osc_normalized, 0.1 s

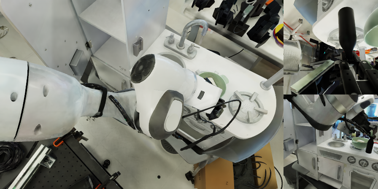R 771 -226 394, 56 -49 -67, 64 77 -3, 15. Camera 435 -208 937, 29 30 -91, 72 -70 0

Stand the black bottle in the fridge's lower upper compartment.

[-0.083, 0.080, 0.003, 0.006, 0.013, 0.028, 1.00]
